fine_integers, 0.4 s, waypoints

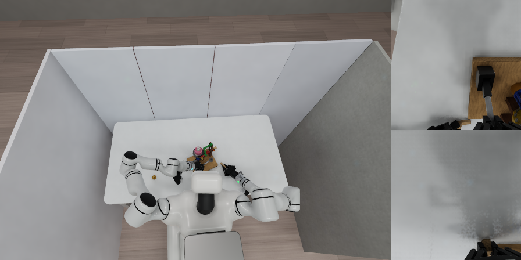R 317 -188 18, 71 47 -53, -56 83 -2, 11. L 300 -31 98, 25 -52 -82, 91 42 0, 9. Camera -120 43 1356, 48 -3 -88, -4 -100 1
31679,-18807,1787,-6419,20534,3299,1114,30015,-3093,9833,13890,21798,-4411,869

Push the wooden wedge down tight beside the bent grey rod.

31685,-18830,1792,-6461,20508,3280,0,29580,-2206,10032,13136,20685,-5152,0
